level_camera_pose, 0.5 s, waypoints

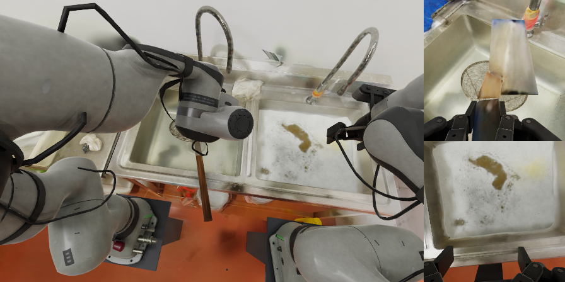R 406 563 240, 3 100 8, 97 0 -25, 85. L -32 668 381, -27 82 51, 90 3 43, 33. Camera 1023, 0 91 41, 100 0 0
R601641310503600508597500475085 L492667345473582551590503543033

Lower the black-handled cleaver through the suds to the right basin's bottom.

R622637306502600508595500469085 L520667332487586549598504519000
